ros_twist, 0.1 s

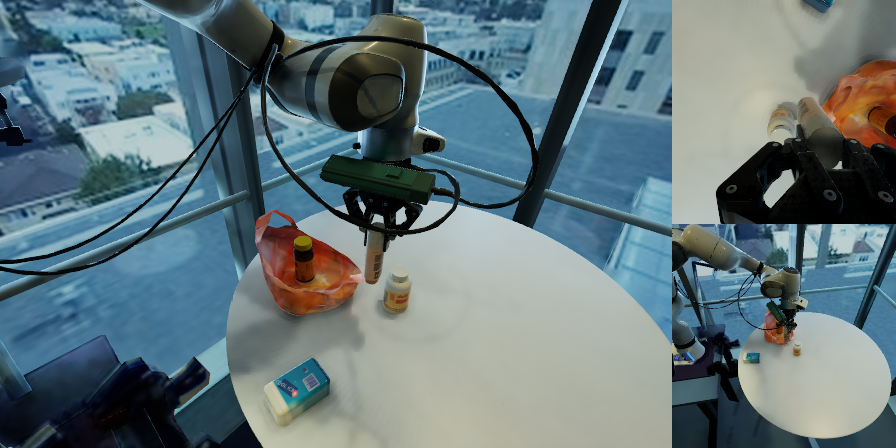R 586 -119 193, -3 1 -100, -24 97 2, 33. Camera 173 -380 546, 63 55 -55, 66 -75 0

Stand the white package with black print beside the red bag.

twist: {linear: {x: 0.014, y: -0.133, z: -0.009}, angular: {x: -0.01, y: 0.00, z: 0.50}}
gripper: {position: 0.000}
